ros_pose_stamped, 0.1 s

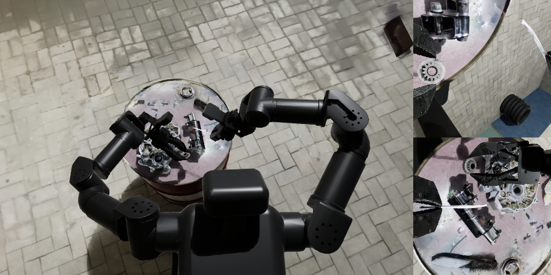R 397 30 198, 18 38 -91, 90 -43 0, 3. L 338 157 86, -42 -71 -56, -87 14 47, 41. Camera -19 53 1298, 34 0 -94, -1 -100 -1
right_pose: {position: {x: 0.3967, y: 0.0303, z: 0.1982}, orientation: {x: -0.824, y: -0.523, z: -0.182, w: 0.116}}
right_gripper: {position: 0.0035}
left_pose: {position: {x: 0.3376, y: 0.1569, z: 0.0862}, orientation: {x: 0.648, y: -0.600, z: 0.101, w: 0.457}}
left_gripper: {position: 0.0407}

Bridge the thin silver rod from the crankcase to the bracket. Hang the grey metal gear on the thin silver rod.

right_pose: {position: {x: 0.3967, y: 0.0305, z: 0.1981}, orientation: {x: -0.824, y: -0.524, z: -0.182, w: 0.116}}
right_gripper: {position: 0.0000}
left_pose: {position: {x: 0.3649, y: 0.1539, z: 0.1100}, orientation: {x: 0.688, y: -0.487, z: 0.094, w: 0.529}}
left_gripper: {position: 0.0000}
